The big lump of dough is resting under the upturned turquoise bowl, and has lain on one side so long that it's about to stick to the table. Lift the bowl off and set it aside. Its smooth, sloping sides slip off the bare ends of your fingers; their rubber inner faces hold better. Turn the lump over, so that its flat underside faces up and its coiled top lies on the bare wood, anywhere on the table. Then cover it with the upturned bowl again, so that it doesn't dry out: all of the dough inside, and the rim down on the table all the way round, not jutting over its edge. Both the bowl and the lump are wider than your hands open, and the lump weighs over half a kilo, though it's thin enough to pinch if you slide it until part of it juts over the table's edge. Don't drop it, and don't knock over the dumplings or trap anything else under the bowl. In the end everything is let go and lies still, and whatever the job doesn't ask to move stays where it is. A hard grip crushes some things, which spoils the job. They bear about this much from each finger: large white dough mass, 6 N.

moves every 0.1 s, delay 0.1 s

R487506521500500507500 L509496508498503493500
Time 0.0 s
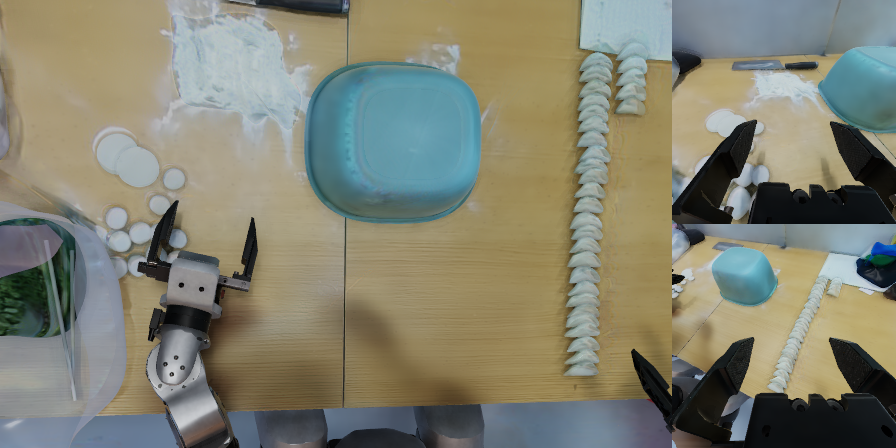C599 R617675217467559574593505537083e617666153 L495696248522532592597492479082e501685168

R474511541500500515500 L518492517496507487500
R464516554499499521500 L524491522493509481500
R464521553497499521500 L525494521492510480500
R463524553496498521500 L525495520491510479500
R463523554497498520500 L524493520492510480500
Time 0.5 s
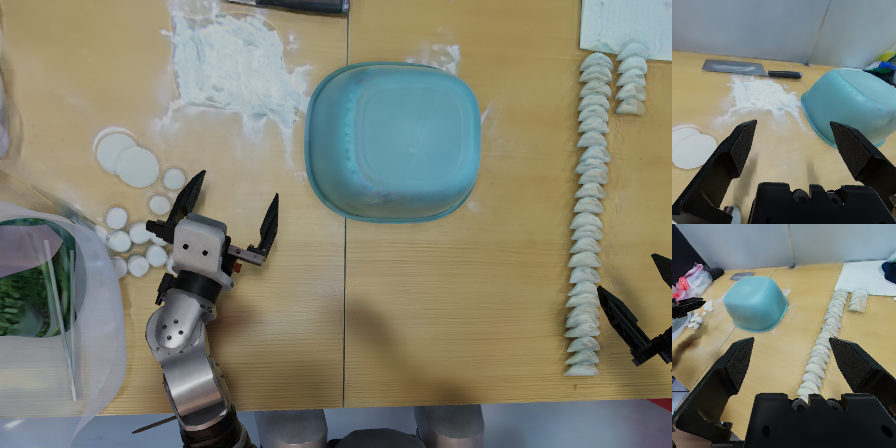C599 R601680242450544575586533539083e614674172 L505691259542530586588465468082e500685181

R464521555498498519500 L524493520492509480500
R464519555499498518500e479508538 L525493520493509480500
R464518553499498517500e479503535 L525494520493509481500
R463516551500498517500 L525495520493509483500
R462514549501498515500 L526497521494508485500
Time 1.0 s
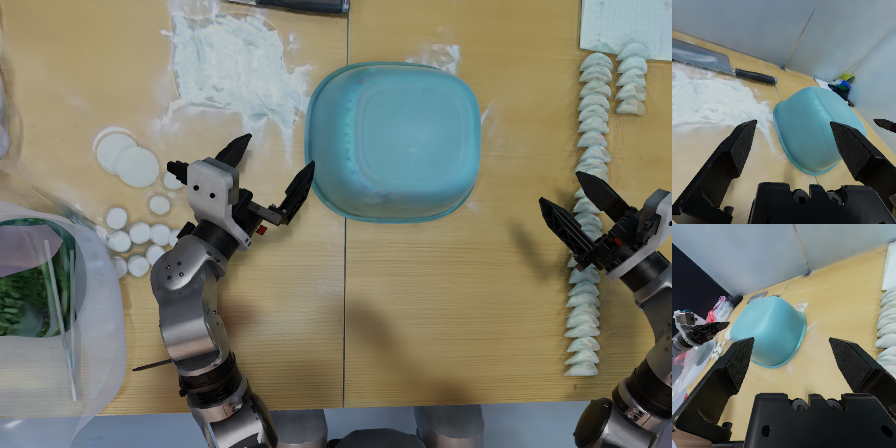C599 R587689263440531573574555538083e605678188 L514688267558524577573442463082e501682193

R465514547502499512500 L527499521495507486500
R463517539501499507500 L532508523497505491500
R461517534502499503500 L537514524499503495500
R472508521503498500500 L527511517
R485501511503498498500 L513505508
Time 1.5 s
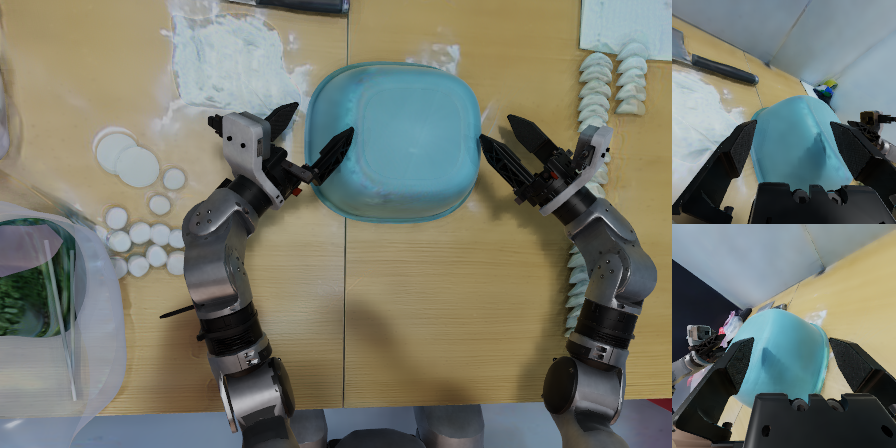C599 R573699278437525573567564536083e596677200 L526692276565521573563431463082e505678202

R494493505503498498500 L503498503
R494489504504498499500 L503495502
R494489504503498499500 L503496502
R494489504503498499500 L503495502
R495491503503498499500 L503496502
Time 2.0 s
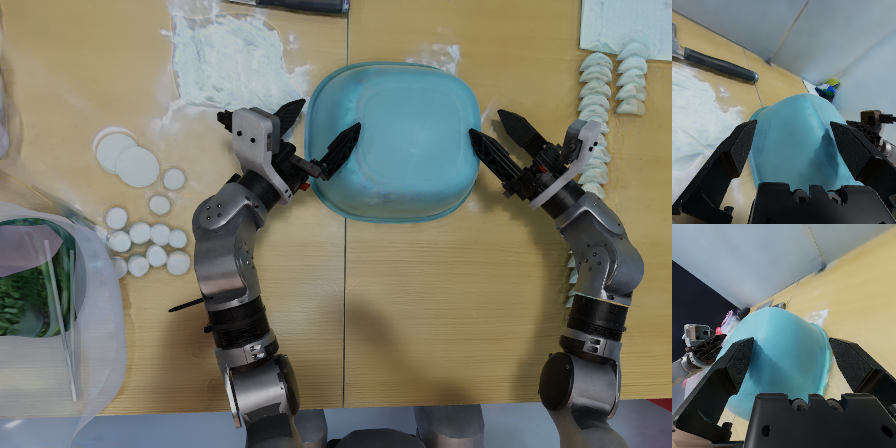C599 R572698279436525573568563538083e595676201 L526692277565520573563432463082e506678203

R498493502 L502497501
R499495502 L501499501
R499496501
R499498500
hold
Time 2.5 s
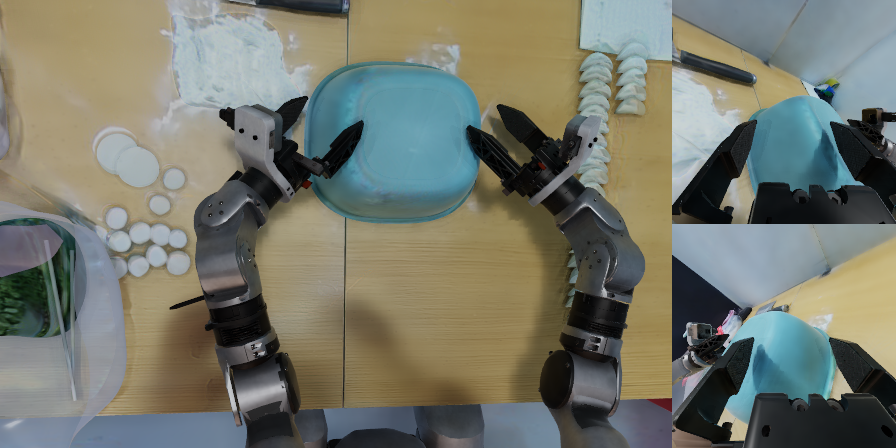C599 R572696279436524573568562540083e595676201 L527692277566520573563432462082e507678203

hold
hold
R490503500 L510501499
R480505500 L520504499
R473506500 L528505499
R473507499 L527507499
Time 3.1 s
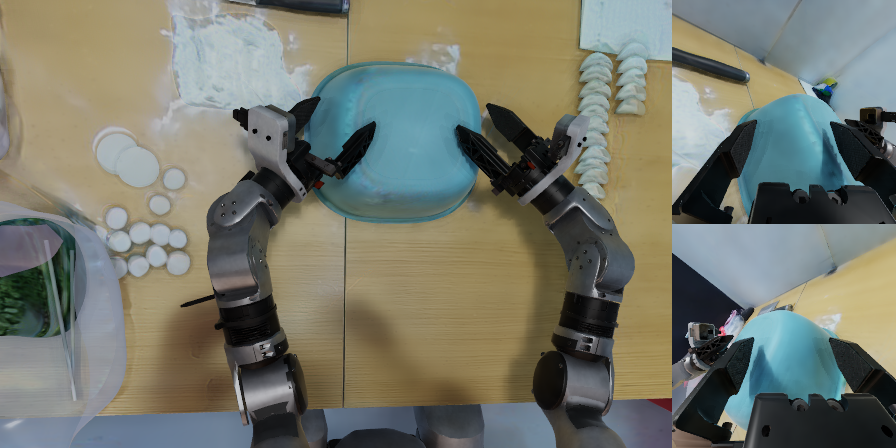C599 R566697279435523573567563540083e593677200 L533692277566519572562432462082e509679202

R483507492 L517506492
R486507482499500500500 L514506482
R487505471 L513505471498505498500
R488504465497499501500 L512504467497506498500
R488503460497499501500 L513502461497507497500
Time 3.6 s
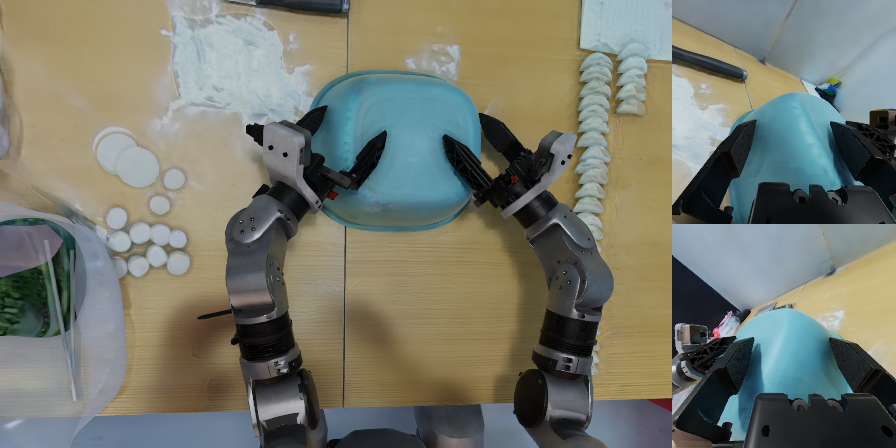C599 R565697273441522578572559537083e589682191 L533693271563520575566436461082e512683195

R488501458498499502500 L513501458497507497500
R489502455497497502500 L513501455497508497500
R489501454497496502500 L512500454497508497500
R488499453498494502500 L512499452498510496500
R489499451498493503500 L511499450498510496500
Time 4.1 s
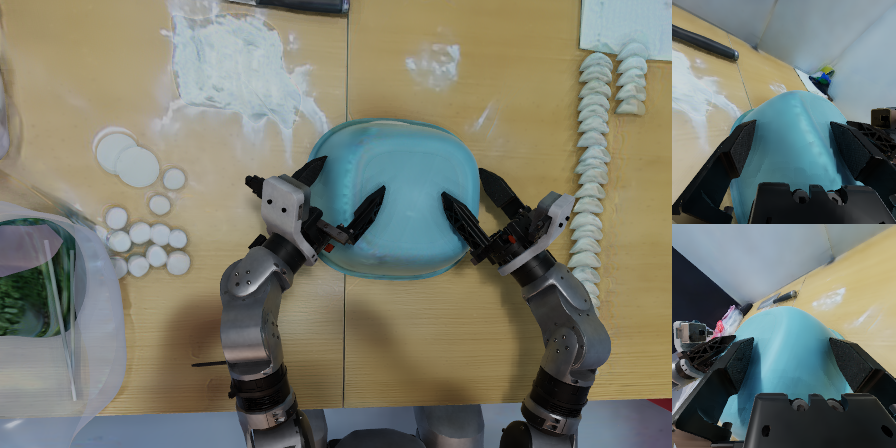C599 R565698255442524578573559536083e588685174 L533693254567521571565436458082e510686181

R489498450498490503500 L511498449498512496500
R488497449499489503500 L510497449498512496500
R487497451499488504500 L511497450498513495500
R489497454499489504500 L510496452498512495500
R488497461498491505500 L510496458498509495500
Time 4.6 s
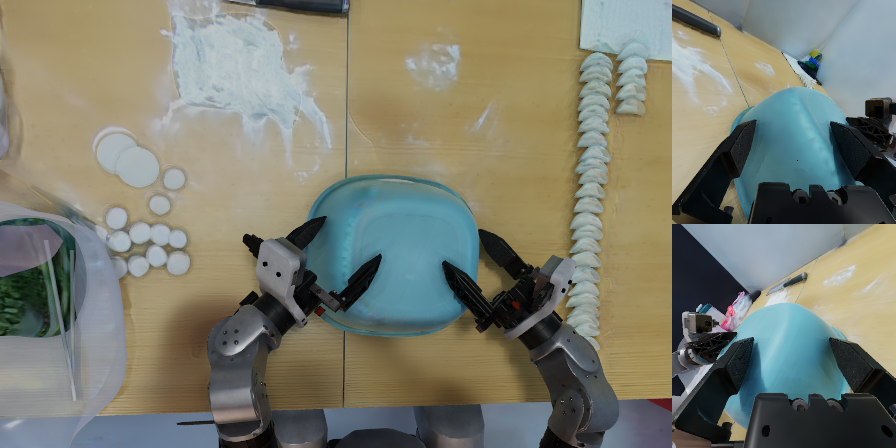C599 R565697238436525573570558541083e589684161 L532693238573522565561437452082e507687169

R489497465498493505500 L510496462498507495500
R501496473499495505500 L497495473498506495500
R514495479499495505500 L485495480498505494500
R515495473499497504500 L482496474498504495500
R513499465 L482499466498500497500
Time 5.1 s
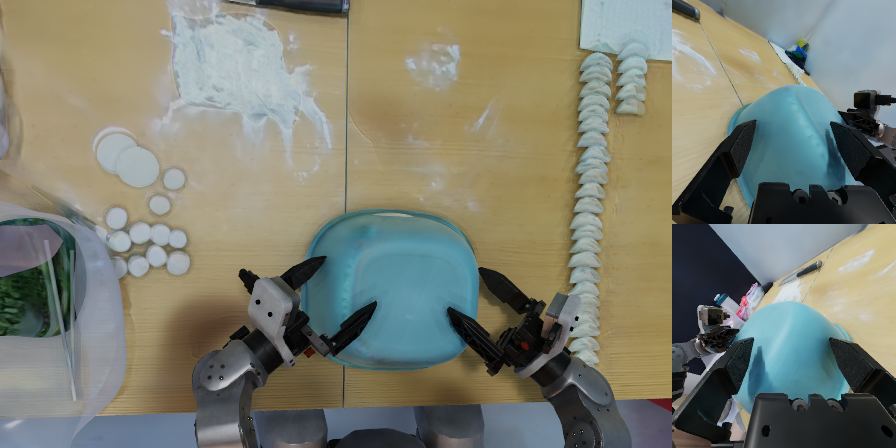C599 R567695227429521567563561548083e591680152 L529691227579520557554433448082e504685161

R508501474 L488499475
R503498489 L495497489
R502500498 L497499497
R502502497 L498501497
R503503497 L498501496
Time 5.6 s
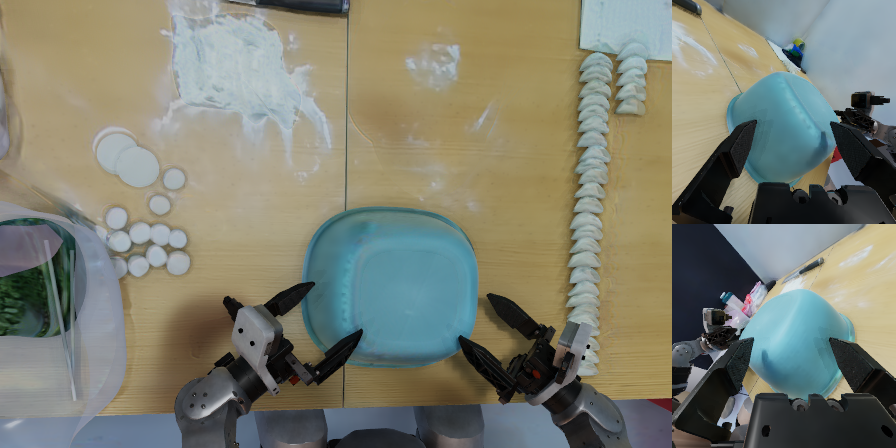C599 R568695220430521568564561547083e591677146 L527691221579519558554433448082e503683155

R502503497 L497502497
R502502498 L498502497
R501502498 L499501498
R501502499 L499501499
hold
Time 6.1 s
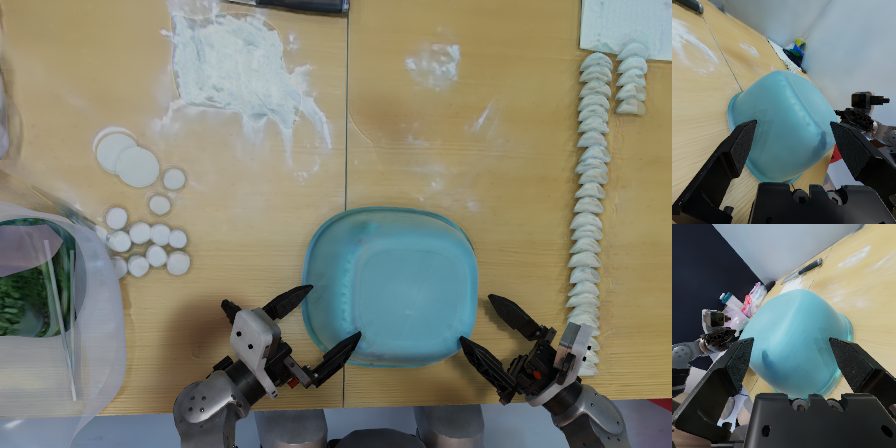C599 R568695220430522568564562546083e591677146 L526691220579519558554433449082e504682154

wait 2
R493500502 L507500501
R486500504499499500500 L514499501500499499500
R480500505 L520498501500498500500
R478499504 L520499501
R484499503 L514500500
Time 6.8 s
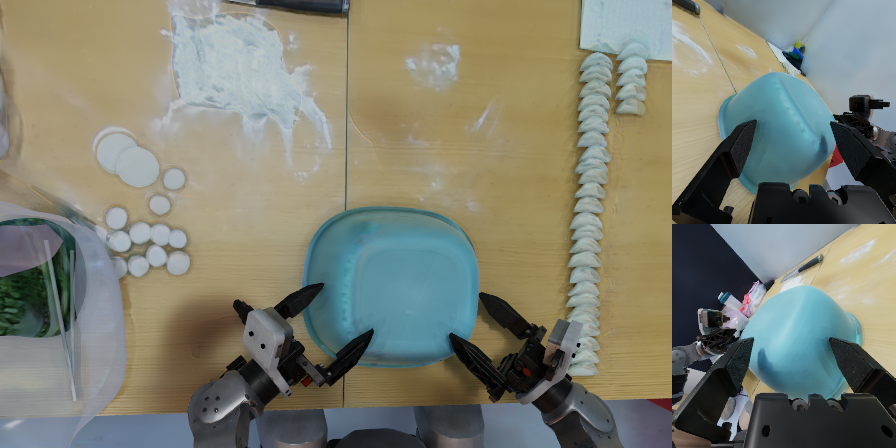C599 R565696222432524570566561543083e589677146 L530691222576520562557434451082e506683154

R487498499500496502500 L511500497
R488493497499495503500 L510495495498504497500
R489488497499495504500 L510490495498504496500
R489470495500495505500 L510473493499504496500
R489454495501495505500 L511457492500504495500
